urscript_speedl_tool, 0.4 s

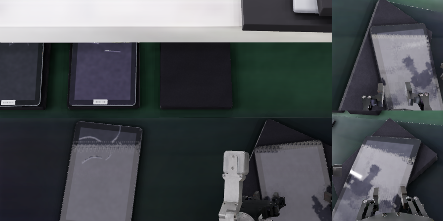R 364 1025 143, -64 56 52, 76 41 50, 35. L 210 1023 134, 48 74 47, 86 -50 -10, 35. Camera 1098, 0 95 31, 100 0 0

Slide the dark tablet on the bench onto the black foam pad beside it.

speedl(in_tool([-0.004, 0.001, -0.005, 0.00, 0.00, 0.00]), a=5) # right
rq_move(131) # right
speedl(in_tool([-0.009, 0.004, 0.000, -0.01, -0.01, 0.00]), a=5) # left
rq_move(131) # left
